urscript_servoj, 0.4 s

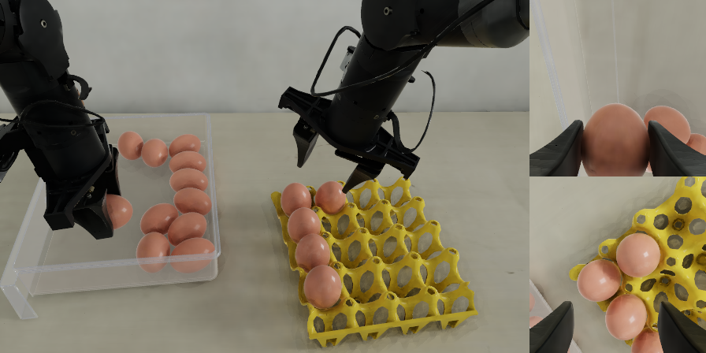R joints 26 116 -91 6 53 53, 415 -81 122, 22 18 -96, -47 -84 -27, 56. L joints -13 112 -79 -10 62 -102, 360 183 101, -2 -14 -99, 100 7 -3, 42. Camera 14 3 457, 75 -1 -66, -1 -100 1
servoj([0.4452, 2.0287, -1.5951, 0.1060, 0.9178, 0.9182]) # right
rq_move(110) # right
servoj([-0.2349, 1.9524, -1.3848, -0.1680, 1.0783, -1.7816]) # left
rq_move(147) # left

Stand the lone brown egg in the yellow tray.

servoj([0.5167, 1.7508, -1.1465, 0.7792, 0.5008, 0.0820]) # right
rq_move(98) # right
servoj([-0.2589, 1.9182, -1.2393, -0.8690, 0.9097, -1.0395]) # left
rq_move(162) # left
